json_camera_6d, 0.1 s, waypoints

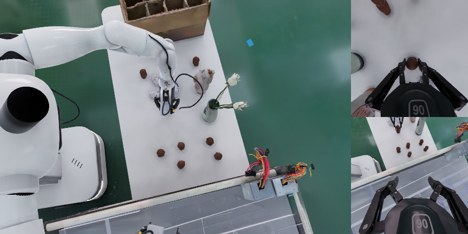R -39 385 929, 20 -26 95, 98 14 -17, 95. L -44 -28 1346, -3 50 86, -100 -8 1, 40. Camera 1333, 0 -24 -97
{"right": {"position": [-0.039, 0.385, 0.929], "rotation": [0.085, -0.957, -0.277, 0.976, 0.136, -0.168], "gripper": 0.095}, "left": {"position": [-0.044, -0.028, 1.346], "rotation": [-0.073, 0.860, -0.505, -0.997, -0.077, 0.013], "gripper": 0.040}}

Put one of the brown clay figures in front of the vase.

{"right": {"position": [-0.038, 0.384, 0.928], "rotation": [0.080, -0.959, -0.273, 0.978, 0.128, -0.163], "gripper": 0.094}, "left": {"position": [-0.044, -0.027, 1.347], "rotation": [-0.071, 0.860, -0.505, -0.997, -0.077, 0.009], "gripper": 0.000}}
